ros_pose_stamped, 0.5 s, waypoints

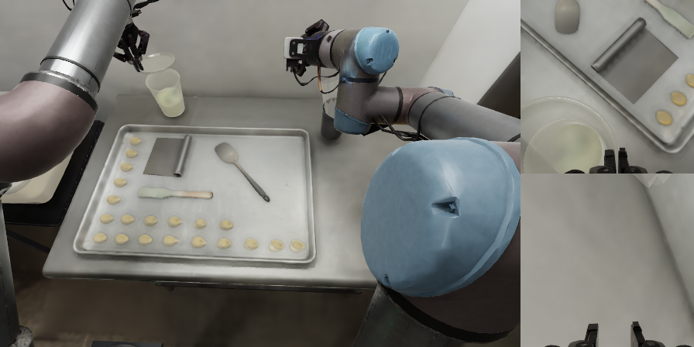R 770 -71 296, 76 42 -49, -65 47 -60, 30. L 767 382 228, -12 -9 -99, -65 76 1, 5. Camera 87 -8 752, 53 3 -85, 4 -100 -1
right_pose: {position: {x: 0.7696, y: -0.0709, z: 0.2957}, orientation: {x: -0.512, y: 0.697, z: -0.066, w: 0.499}}
right_gripper: {position: 0.0303}
left_pose: {position: {x: 0.7671, y: 0.3822, z: 0.2284}, orientation: {x: 0.343, y: -0.936, z: 0.019, w: 0.074}}
left_gripper: {position: 0.0050}

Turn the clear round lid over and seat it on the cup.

right_pose: {position: {x: 0.7664, y: 0.1889, z: 0.2507}, orientation: {x: -0.660, y: 0.443, z: -0.242, w: 0.557}}
left_pose: {position: {x: 0.7671, y: 0.3823, z: 0.2284}, orientation: {x: 0.343, y: -0.936, z: 0.019, w: 0.073}}
left_gripper: {position: 0.0001}
